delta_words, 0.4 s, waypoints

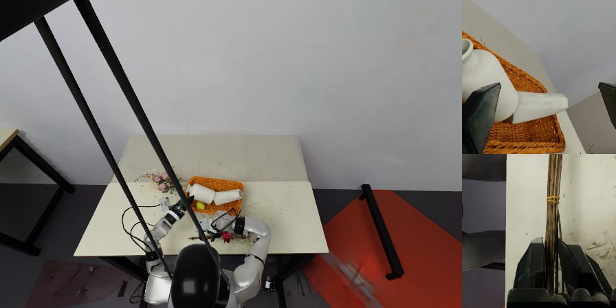R -65 959 315, -26 95 -14, -9 12 99, 12. L -168 827 437, 54 0 84, 52 -79 -33, 81. Camera 1014, 2 76 64, 100 -2 0

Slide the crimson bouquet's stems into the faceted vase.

R right 123 up 81 away 77 tipaway 14 cw 13 tipright 1 close 12 L right 0 open 1
